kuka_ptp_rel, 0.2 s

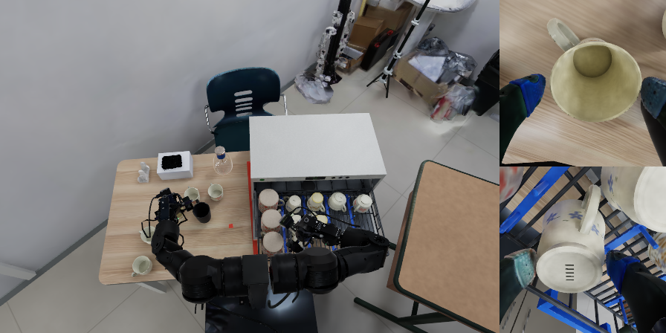R joints 34 65 -71 119 55 -11 -72, 164 -175 128, 0 0 -100, 72 -69 0, 58. L joints -43 -35 43 36 -63 14 56, 346 329 57, 16 7 -98, 43 -90 0, 83. Camera -129 16 1263, 50 -2 -87, -7 -100 -2

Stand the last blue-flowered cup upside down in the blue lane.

R: PTP_REL {A1 -0.13, A2 -0.03, A3 0.09, A4 0.06, A5 -0.08, A6 -0.04, A7 -0.04}
R: GRIP(17.1)
L: PTP_REL {A1 -0.02, A2 0.00, A3 0.00, A4 -0.08, A5 0.00, A6 -0.09, A7 -0.11}
L: GRIP(82.9)
